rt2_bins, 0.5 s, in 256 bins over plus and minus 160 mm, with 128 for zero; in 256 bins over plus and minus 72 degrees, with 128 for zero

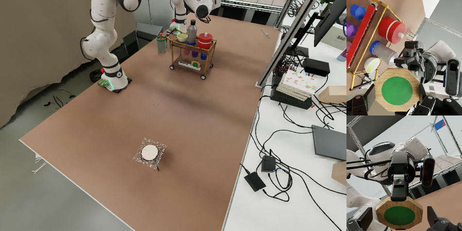R 415 176 452, -22 97 -4, 87 17 -47, 88. L 413 176 450, 1 -94 -34, 50 -29 82, 70. Camera 825 -1088 780, -30 52 -80, 87 49 -1

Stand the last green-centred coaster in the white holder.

0 129 128 128 128 128 128 116 128 128 128 128 128 128 168
